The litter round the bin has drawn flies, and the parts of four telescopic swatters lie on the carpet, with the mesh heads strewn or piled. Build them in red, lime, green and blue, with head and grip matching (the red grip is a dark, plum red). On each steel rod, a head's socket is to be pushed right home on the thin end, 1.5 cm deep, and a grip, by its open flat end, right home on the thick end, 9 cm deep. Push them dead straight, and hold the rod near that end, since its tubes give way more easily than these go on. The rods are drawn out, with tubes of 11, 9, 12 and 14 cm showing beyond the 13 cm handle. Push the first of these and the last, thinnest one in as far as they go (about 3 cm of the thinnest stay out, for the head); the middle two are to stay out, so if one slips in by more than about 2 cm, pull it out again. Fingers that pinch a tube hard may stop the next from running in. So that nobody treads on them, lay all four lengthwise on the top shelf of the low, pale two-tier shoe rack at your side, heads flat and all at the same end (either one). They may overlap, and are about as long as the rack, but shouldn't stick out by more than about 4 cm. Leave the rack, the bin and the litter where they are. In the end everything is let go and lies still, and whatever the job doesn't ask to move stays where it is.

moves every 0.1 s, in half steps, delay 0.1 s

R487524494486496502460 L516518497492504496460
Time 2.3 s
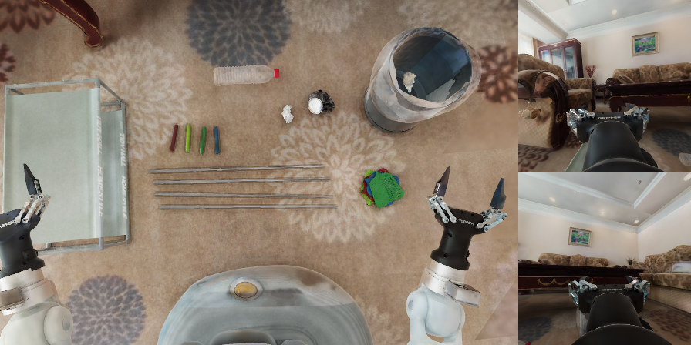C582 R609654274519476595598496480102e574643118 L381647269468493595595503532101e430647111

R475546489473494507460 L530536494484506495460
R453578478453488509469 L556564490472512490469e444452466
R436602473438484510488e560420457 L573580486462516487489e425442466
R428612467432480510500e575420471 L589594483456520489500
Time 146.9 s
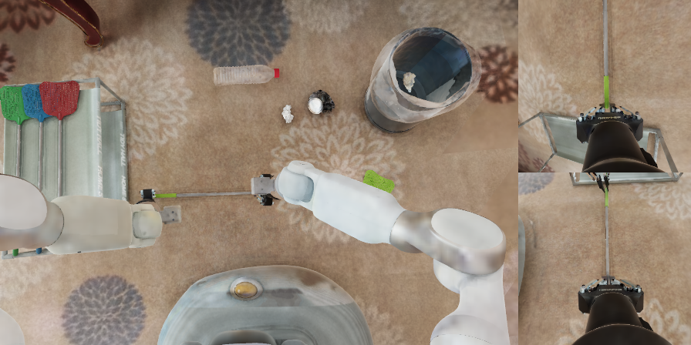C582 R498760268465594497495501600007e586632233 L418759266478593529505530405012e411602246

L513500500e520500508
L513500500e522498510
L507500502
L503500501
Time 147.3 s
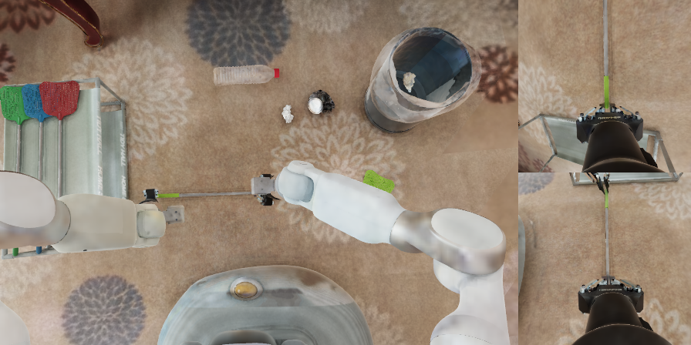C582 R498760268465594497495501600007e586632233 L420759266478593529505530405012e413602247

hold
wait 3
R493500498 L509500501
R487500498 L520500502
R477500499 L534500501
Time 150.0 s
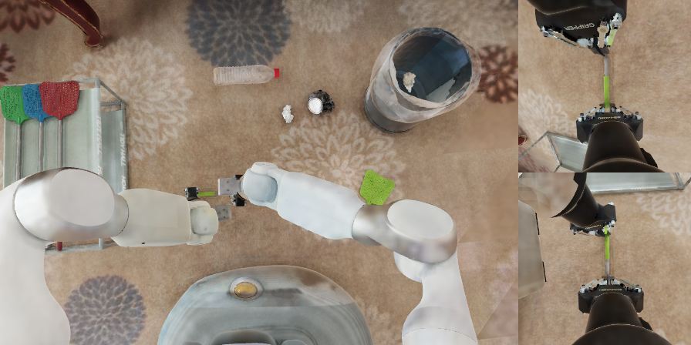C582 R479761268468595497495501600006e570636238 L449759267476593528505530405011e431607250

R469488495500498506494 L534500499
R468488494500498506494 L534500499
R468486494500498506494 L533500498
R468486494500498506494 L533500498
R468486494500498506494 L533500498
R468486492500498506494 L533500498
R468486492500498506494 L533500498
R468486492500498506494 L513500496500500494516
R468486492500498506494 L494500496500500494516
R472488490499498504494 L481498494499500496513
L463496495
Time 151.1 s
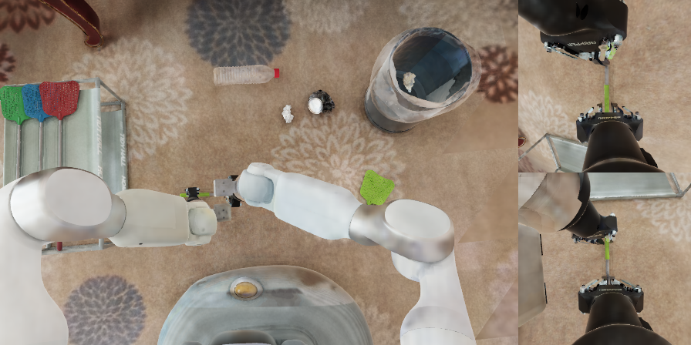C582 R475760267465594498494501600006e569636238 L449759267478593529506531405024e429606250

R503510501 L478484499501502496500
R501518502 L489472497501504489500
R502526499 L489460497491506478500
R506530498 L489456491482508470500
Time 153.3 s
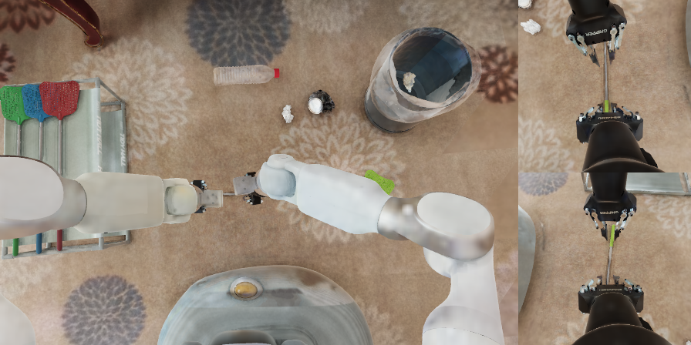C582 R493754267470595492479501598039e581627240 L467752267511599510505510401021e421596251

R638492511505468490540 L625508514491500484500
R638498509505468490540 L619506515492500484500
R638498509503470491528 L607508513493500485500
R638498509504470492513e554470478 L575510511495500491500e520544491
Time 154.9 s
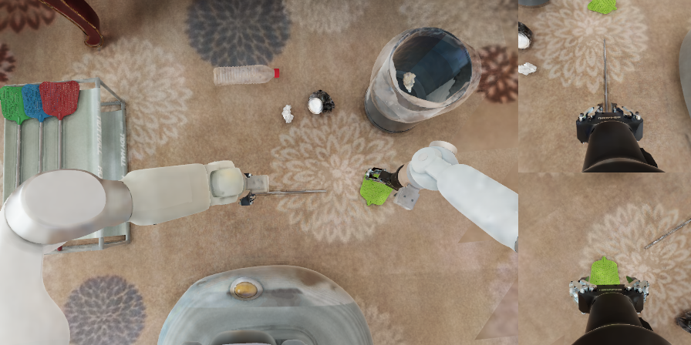C582 R599753273499600495412501547100e614604226 L501755269526597501505499400020e428612248

R510498505
R499498504
R499498504
R499498504
R499498504
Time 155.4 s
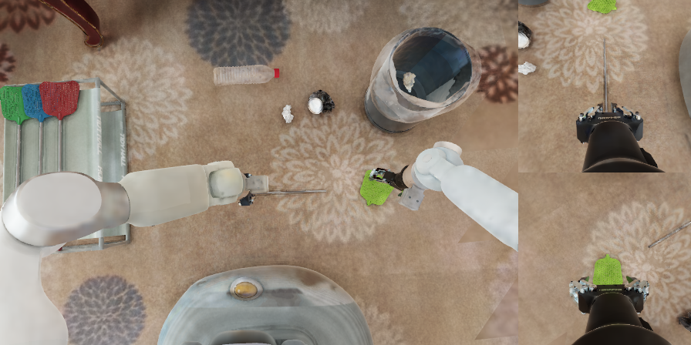C582 R601753273499600496411501547100e615604226 L501755269526597500505499400020e426614247

hold
hold
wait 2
R495520491 L498516501
R491542484 L498530501
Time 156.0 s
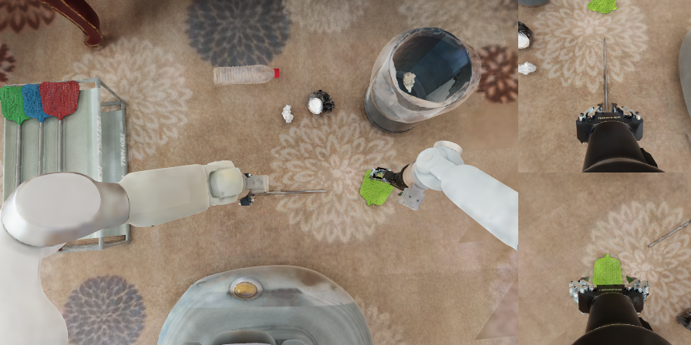C582 R601754273499600496412501547100e614605226 L501755269526597500505499400020e426615247

R489562472 L498538501
R491570472497498499500 L496538501
R497558478 L496534501e501534483
R503542489 L499528503e496532482
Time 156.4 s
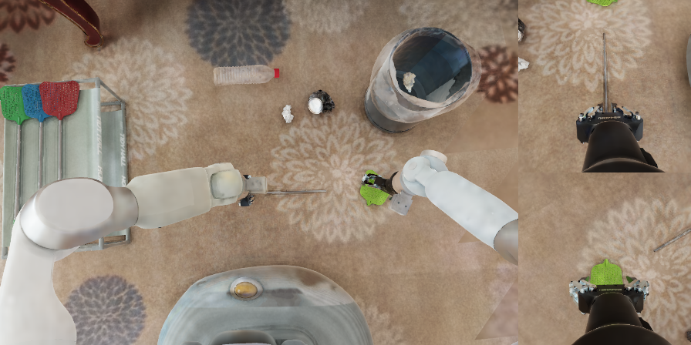C582 R598765270499600496411501546100e610611227 L500762269526597500505499400020e428619245

R507524496 L499516504
R504514494 L498508507
R503506497 L501504504502500499480
R503502497 L502504499502500499480
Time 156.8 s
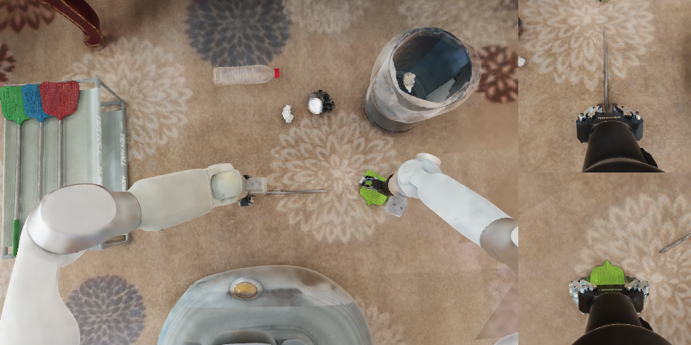C582 R598769269499600496411501546100e608615228 L500765269526597500505499400016e428623243

R501500496500500500495 L501502497500500500489
R501498496500500500495 Le489512491
R499498496500500500493 L502494499501500496500e475510489
R497498497500500500495 L499486498501500489500
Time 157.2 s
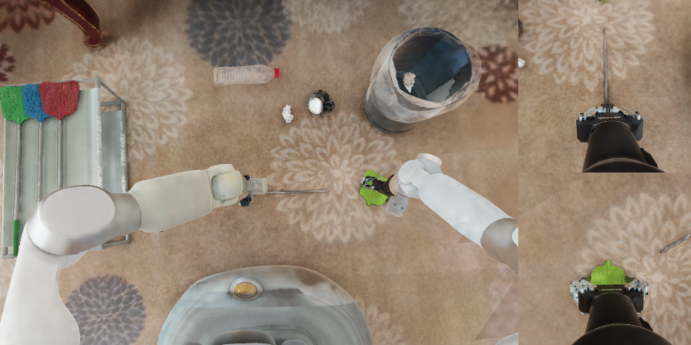C582 R599769269499600496411501546097e608615228 L500765269526596501505499400005e427624242

R497500497501500502488 L498482501501500489496
R497500497501500502490 L499482503499500492496
R496502499500500500460 L504486505
R496502499500500500460 L504492505
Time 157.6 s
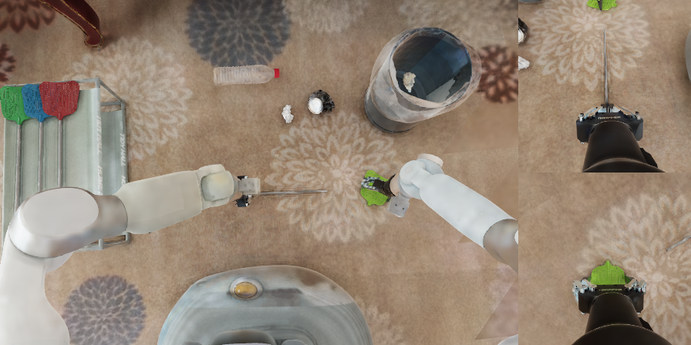C582 R599768269499600496411501546092e608614228 L500763269532595501506499400005e422624241

R496502499500500500460 L503496503
R496502499 L503496503
R496502499
R494480500
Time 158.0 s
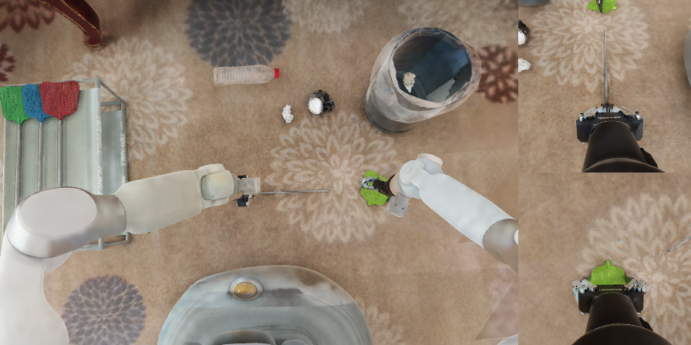C582 R599768269500600496411502546091e609614228 L500762269533594501505499400005e422623241

R493458498501504502490
R484430503503524501490
R472416505502540499490 Le491510492
R448444509503554501490 Le491512490
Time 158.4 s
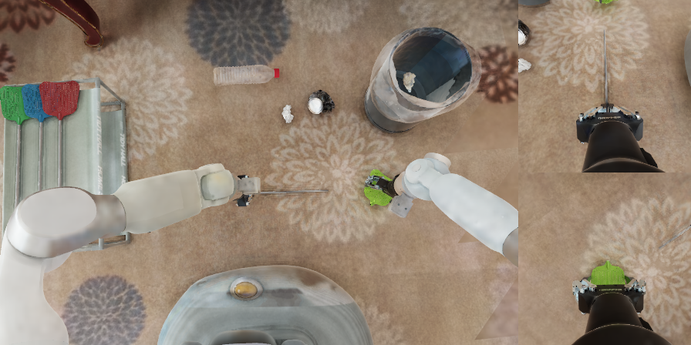C582 R598759268500600496417502556091e613608225 L500762269533595501505499400005e421624241

R440478509504564501490 L501504496
R444498502502568499490
R448500501501570497490
R448508502501568497490
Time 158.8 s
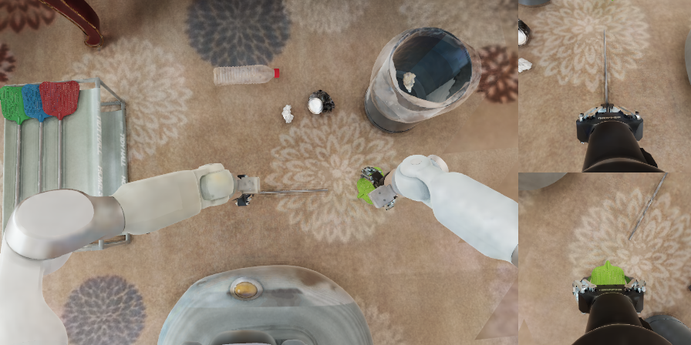C582 R589754271501600499453501588091e616607222 L500762269533595501505499400005e421625240

R446516501500564500490e488542489
R451530499500546500490e481548494
R455540498500530500490
R461528498500516500490 Le491508492
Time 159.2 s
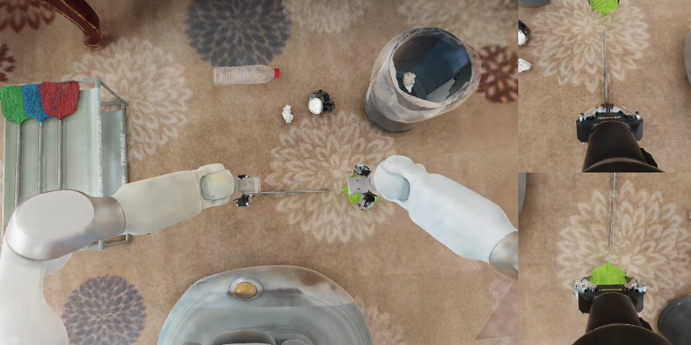C582 R579758272501600499490501599091e613614222 L500762269533595501505499400005e420625240

R468514498500506500490 Le491510490
R483504499
R491502499
hold
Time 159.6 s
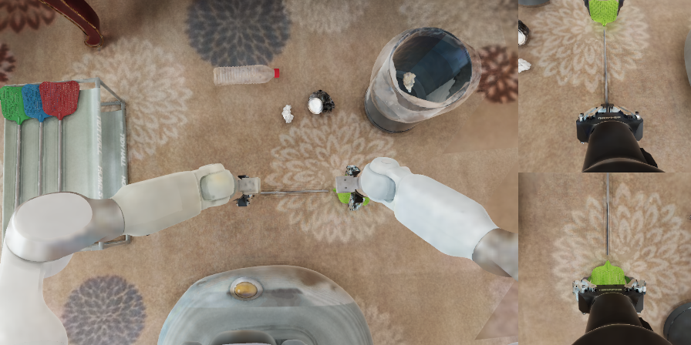C582 R574761272502600499494501600091e610618223 L500762269533595501505499400005e420626239

hold
hold
hold
hold
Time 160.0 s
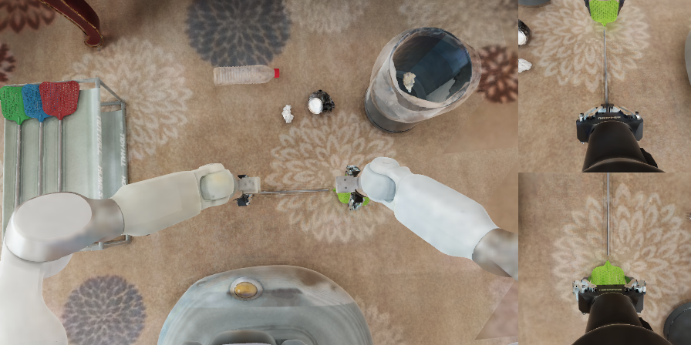C582 R574761272502600499494501600091e610618223 L500762269533595501505499400005e420626239

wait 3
R494502500
R489504499
R489502499
R492502501
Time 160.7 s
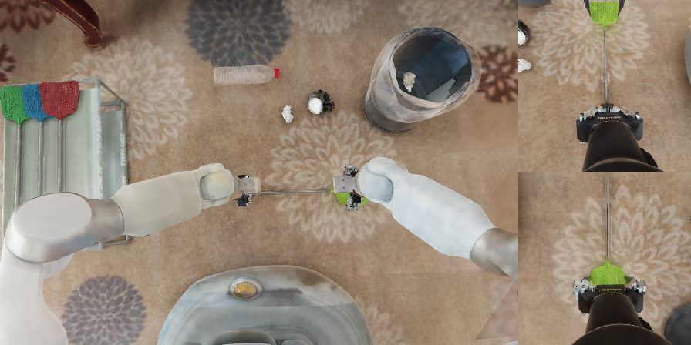C582 R573761271502600499495501600091e610618223 L500762269533595501505499400005e420626239

R490502501
R490502501
R494500502
hold
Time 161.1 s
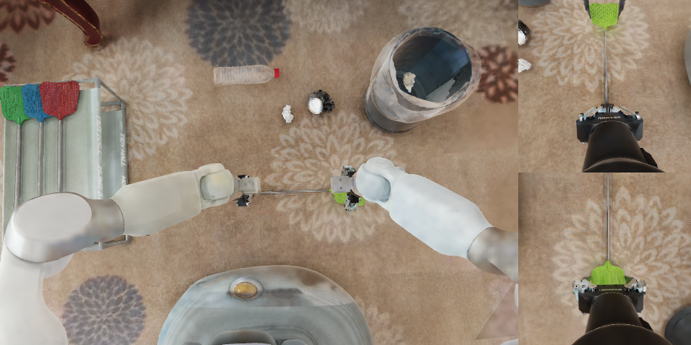C582 R571762271502600499495501600091e609619224 L500762269533595501505499400005e420626239

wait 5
R496500501
R496500501
R496500501
R497500499
R496500499
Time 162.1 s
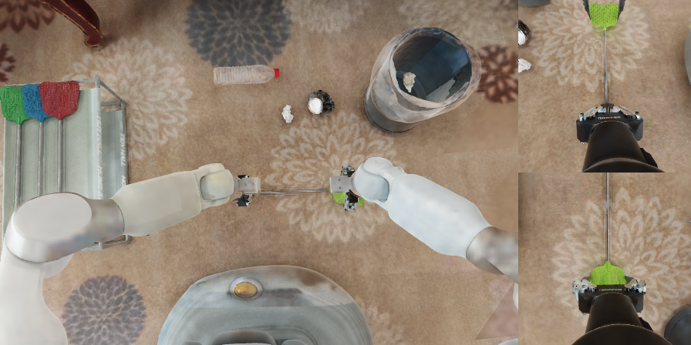C582 R571762272502600499495501600091e609619224 L500762269533595501505499400005e420626239

R494500500
R494500500
R493500498
R491500499 Le494508494
